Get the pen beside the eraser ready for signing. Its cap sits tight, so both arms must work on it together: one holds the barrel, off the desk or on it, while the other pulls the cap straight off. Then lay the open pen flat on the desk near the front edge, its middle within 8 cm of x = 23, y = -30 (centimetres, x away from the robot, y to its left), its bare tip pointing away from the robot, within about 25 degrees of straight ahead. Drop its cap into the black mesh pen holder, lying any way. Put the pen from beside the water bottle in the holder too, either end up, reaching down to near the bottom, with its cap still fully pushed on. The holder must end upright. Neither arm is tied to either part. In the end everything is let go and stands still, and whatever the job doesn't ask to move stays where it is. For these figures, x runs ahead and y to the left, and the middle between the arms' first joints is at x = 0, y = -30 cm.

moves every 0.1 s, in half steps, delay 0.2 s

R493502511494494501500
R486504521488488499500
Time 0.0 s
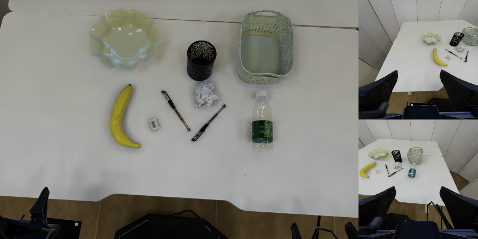C574 R573657242497552585600499504100 L419659260502550586600503495100

R472506543478480498500
R460506560472472497500
R449502569470470497500
R441500572471470495500
R452500561480478496500
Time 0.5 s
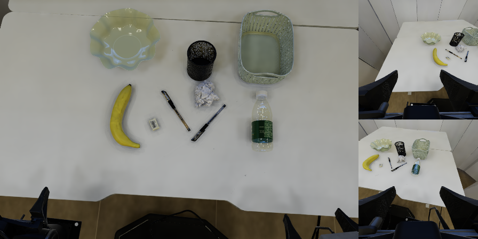C574 R568660249488565575599499516100 L419659260502550586600503495100

R449502557483480496491
R444504560483480496491
R438506566481480496495
R457504551487488495500
R455506549490488497488
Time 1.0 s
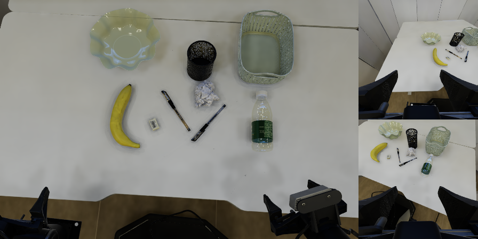C574 R558661260479577560594500533091 L419659260502550586600503495100

R447510552489486495488
R438514561487486495494
R451510549492490497500
R451514549494490497489
R445518552494490497489
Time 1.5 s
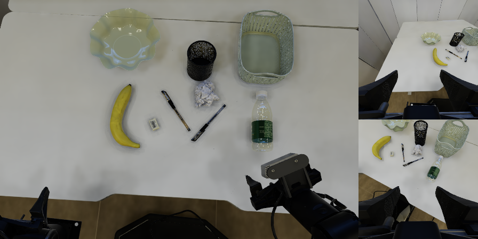C574 R548664271477584549591500542080 L419659260502550586600503495100

R436522559492490497495
R450516547494492499500
R450522547496494496490
R445522550496492498490
R435530555494492499495
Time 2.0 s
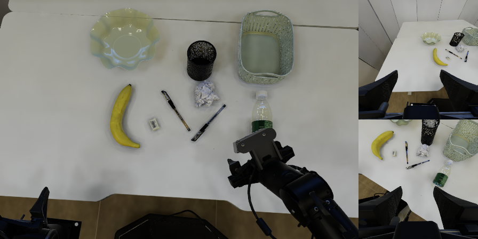C574 R538669280477588541588500547067 L419659260502550586600503495100

R452522545496494498500
R452526543498494498491
R446530546498494498491
R439536554496494498495
R452528543
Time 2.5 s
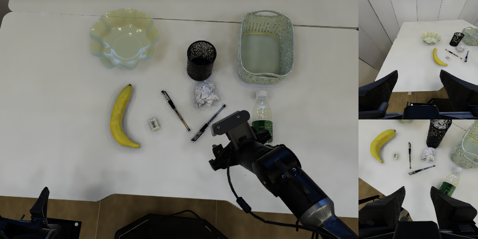C574 R528675289478590537586500551054 L419659260502550586600503495100

R454532541498496498491
R448536543498496498491
R441544552
R456534541
R458536540500496500500
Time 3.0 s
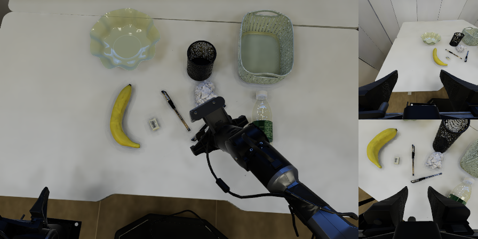C574 R518683298478592533584501554043 L419659260502550586600503495100

R460536540
R458538540
R463534534
R469526527
R474520525502498500500
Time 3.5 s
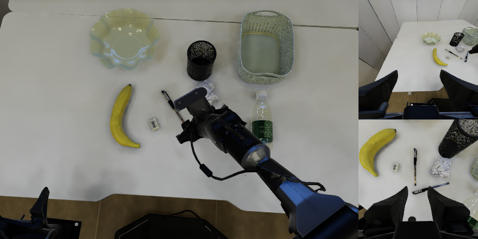C574 R510691306478592531583501555043 L419659260502550586600503495100

R478516520
R482514518
R483514516
R485512516502498500500
R485512516
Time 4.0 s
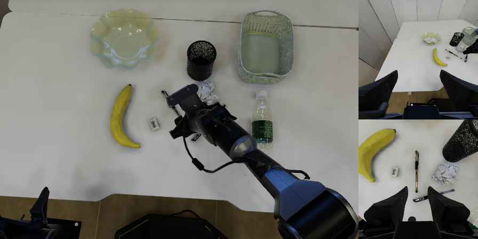C574 R506695309478593531583501556043 L419659260502550586600503495100

R485512514
R489508511
R491504507
R493500507
R494500505
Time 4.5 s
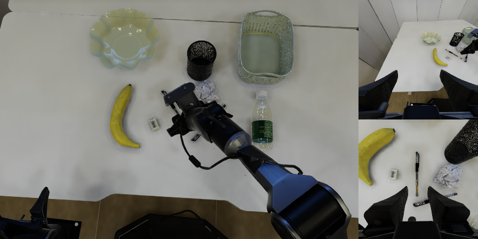C574 R505698311478593531583501556043 L419659260502550586600503495100

R494500505
R494500505
R494500505
R496500504
R496502504
R496502504
R496502504
R496502504
R496502504
R496500502
R496498502
hold
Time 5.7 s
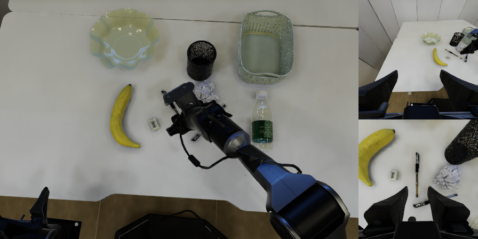C574 R504698312478593531583501556043 L419659260502550586600503495100

hold
hold
hold
R501520494498500500480
R503540488498502500480
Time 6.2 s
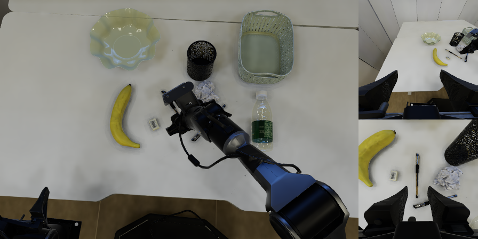C574 R504698312478592531583501556043 L419659260502550586600503495100

R505564485498502500490
R505580485
R505570489
R505552493
R504532496 L507504505494502497500
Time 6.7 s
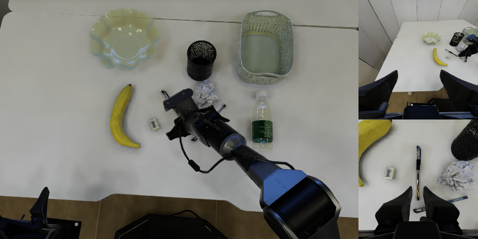C574 R504707310478592531583501556023 L419659260502550586600503495100

R504524496 L513510511487502491500
R504516496500502498477 L526518519474504484500
R503510494500500498477 L539522528466504477500
R507510493498500498491 L547520531461504476500
R507512493496500498493 L552512533463502474500
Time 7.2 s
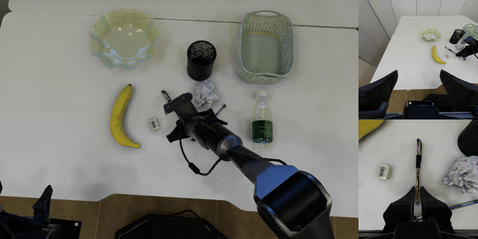C574 R503712311477592532583501556008 L421662261505558581600499495100

R507490489496502498493 L554508537463502474500
R507470487496502498493 L556506539461500474500
R507448469496504498493 L554506539464498478495
R502428458498508500493 L552504539468498481495
R497428454500510500493 L546502534474496484500
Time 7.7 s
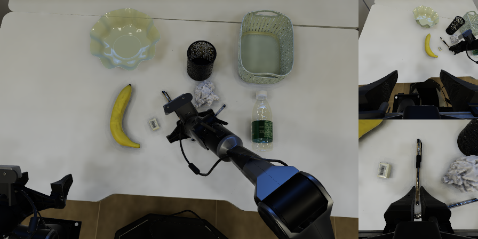C574 R504710310478592532583500556008 L431667267517578560598482496099

R500446438498520498493 L546502540473496489490
R502462423498528498493 L557504545471498487490
R507476429498528498493 L554502541475498486495
R507484433498530498493 L561506544475498486489
R508490435498530498493 L567508548473498489490
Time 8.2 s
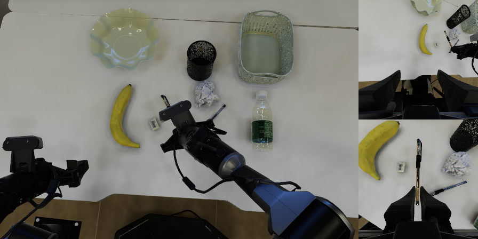C574 R502698299481592534588500547008 L441669273524588541596473503086

R508494435498532498493 L571510549473498489495
R505498433500532498493 L573514551475498490490
R508500435500532498494 L577516551477500492490
R509502433500532498493 L579518550479500492495
R512502457500522498493 L556510535487500493500
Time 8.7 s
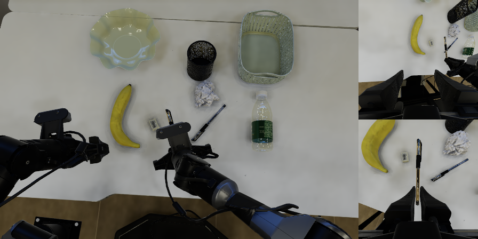C574 R500697286488592537596500529008 L453673282528593523595469509070

R513502465500518498493 L558514532489500495491
R513502469500514498493 L564518536487500495491
R513502465500516498493 L577524543483500496495
R511500473500510498493 L557516530489500495500
R515498486500508496493 L559518526492502497492
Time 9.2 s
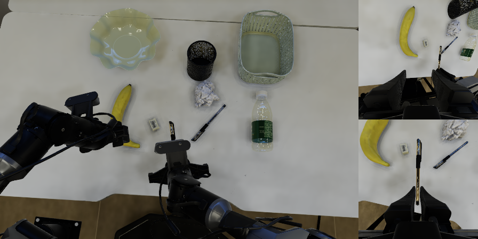C574 R499698278492592538599502517008 L465678289530595511594469512059

R516496494 L567524527492502497492
R516496498 L580530532490502497500
R514496499 L559520524492500497500
R514496501 L556522520492502497500
R512496501 L558522518494502497500
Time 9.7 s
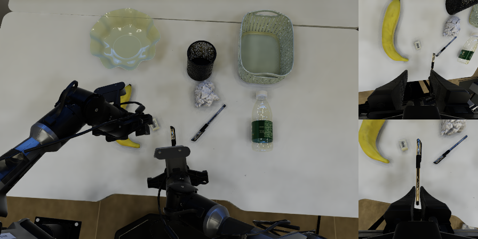C574 R499698275494592538599501514008 L478684296531595503594469513052

R512496499 L560524516494502497500
R512496499 L554522515494502497500
R514496501 L546516514
R514496501 L539512510
R514496501 L533510507498502498500
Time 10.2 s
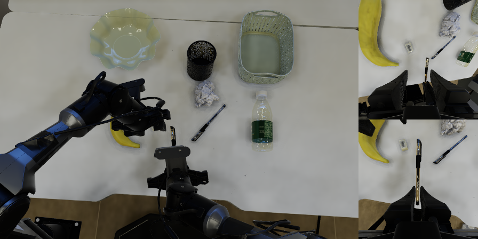C574 R499698275494592538599501514008 L486688298531595499594469513052

R512496499 L531508505
R512496499 L527508505
R512498499 L526506503
R510498499 L524506504498500496500
R510498499 L524506504
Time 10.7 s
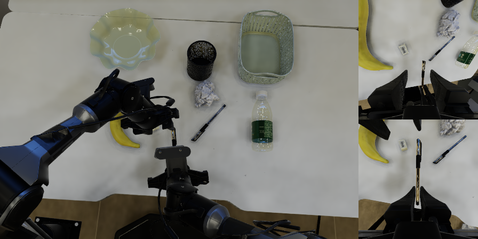C574 R499698275494592538599501514008 L491691300531595497595469512052

R510498499 L520504502
R510498499 L516502502
R510498499 L512498501
R508498499 L512498501
R506500499 L512498501
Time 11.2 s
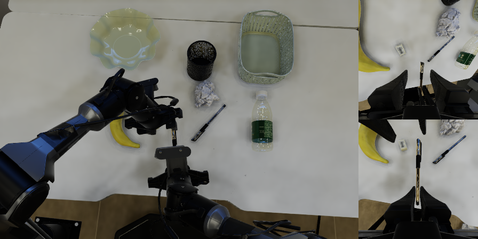C574 R500698275494592538599501513008 L493692300532595496594469512052

L512498501
L510498501
L510498501
L508498501
L508498501
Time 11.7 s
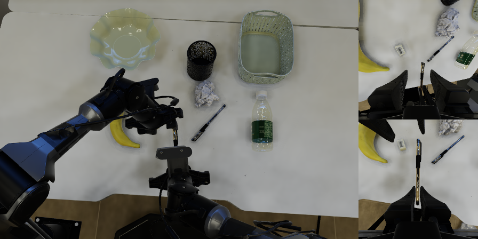C574 R500698275495592539599500513008 L493692300532595496594469512052

L508498501
L506500499
L506500499
L506500499
L506500499
L506500499
L506500499
L506500499
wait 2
